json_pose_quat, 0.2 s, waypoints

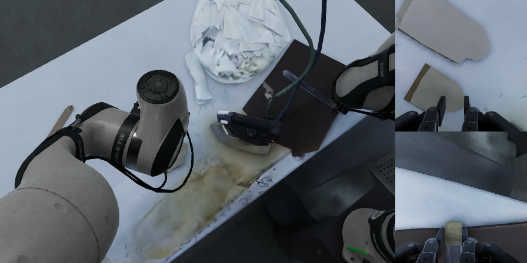R 316 -505 16, 0 0 -100, -27 96 0, 27. L 498 -27 50, 3 -3 -100, 46 -89 4, 30. Camera 270 55 813, 27 -18 -95, -57 -82 0
{"right": {"position": [0.316, -0.505, 0.016], "rotation": [0.001, 0.138, -0.990, 0.001], "gripper": 0.027}, "left": {"position": [0.498, -0.027, 0.050], "rotation": [0.017, 0.971, 0.236, 0.012], "gripper": 0.030}}

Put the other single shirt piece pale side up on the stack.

{"right": {"position": [0.316, -0.506, 0.016], "rotation": [0.001, 0.139, -0.990, 0.002], "gripper": 0.000}, "left": {"position": [0.494, -0.040, 0.044], "rotation": [0.032, 0.994, 0.107, 0.008], "gripper": 0.031}}
